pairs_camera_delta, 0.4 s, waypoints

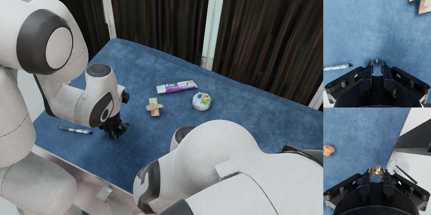R 65 263 946, 0 61 79, -13 78 -61, 28. L -176 95 1137, 0 61 79, 95 26 -20, 20. Camera 986, 0 -61 -79

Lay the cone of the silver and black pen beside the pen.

R: position x=+0 y=+0 z=+0 grip=-28 | L: position x=+0 y=+4 z=+5 rotation rx=+0.1 ry=-0.1 rz=+0.1 grip=+1
